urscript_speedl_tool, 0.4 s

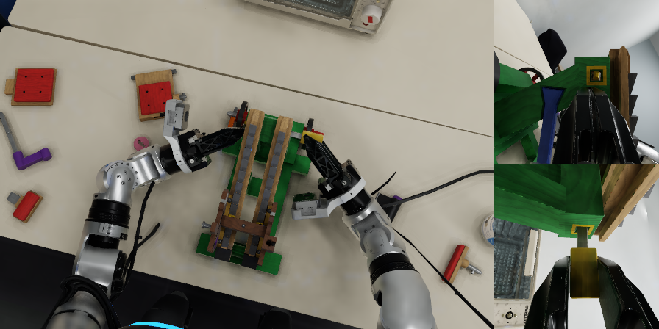R 96 688 224, -60 -30 74, -16 -86 -48, 18. L -12 703 242, 92 -24 30, -10 -91 -41, 0. Camera 808, 0 97 26, 100 0 0

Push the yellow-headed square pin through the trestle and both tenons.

speedl(in_tool([-0.002, -0.003, -0.003, 0.01, -0.01, 0.00]), a=5) # right
rq_move(162) # right
speedl(in_tool([0.002, 0.000, -0.001, 0.00, 0.00, 0.00]), a=5) # left
rq_move(255) # left
